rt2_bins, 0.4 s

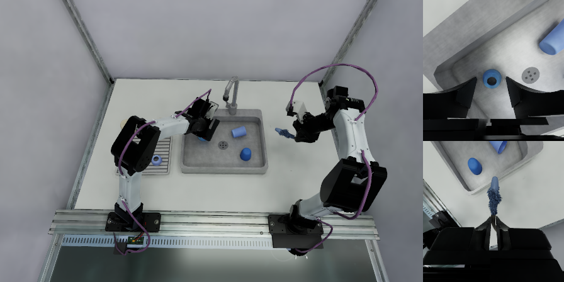R 287 -311 183, 25 49 -84, 88 -47 -1, 11. L 398 53 34, 50 -28 -82, -50 -87 0, 74. Camera -169 15 931, 50 0 -86, 1 -100 1

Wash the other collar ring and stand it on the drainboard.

0 128 128 128 128 128 128 255 129 128 129 128 128 128 47
